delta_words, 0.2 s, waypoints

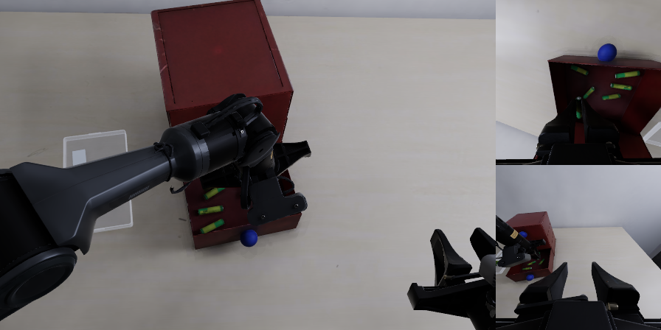R 271 478 153, -5 41 91, 100 2 5, 41. L 53 634 302, 16 97 19, -94 21 -27, 9. Camera 722, 5 89 46, 100 -5 0

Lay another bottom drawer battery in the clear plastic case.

R tipaway 0 open 1 L left 42 up 42 near 20 tipaway 2 ccw 13 tipright 2 close 9
